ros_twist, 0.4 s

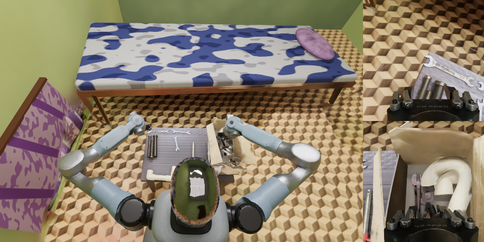R 527 -235 143, 24 4 -97, 1 -100 -4, 37. L 568 289 151, 38 0 -93, 41 -89 17, 59. Camera -116 40 1278, 57 0 -82, 2 -100 1

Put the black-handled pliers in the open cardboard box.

right_twist: {linear: {x: 0.003, y: -0.001, z: 0.003}, angular: {x: 0.00, y: 0.00, z: 0.00}}
right_gripper: {position: 0.052}
left_twist: {linear: {x: 0.000, y: 0.000, z: 0.000}, angular: {x: 0.00, y: 0.00, z: 0.00}}
left_gripper: {position: 0.060}
